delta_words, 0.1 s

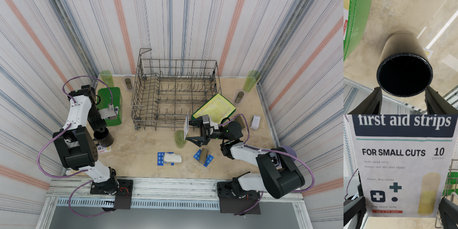R 68 699 360, -99 -11 2, 2 1 100, 74. L -364 808 436, -4 100 -4, 56 -1 -83, 44. Camera 952, 0 84 54, 100 0 0

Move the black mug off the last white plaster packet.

R down 1 away 1 tipnear 1 close 5 L left 6 near 26 cw 15 tipleft 3 close 1
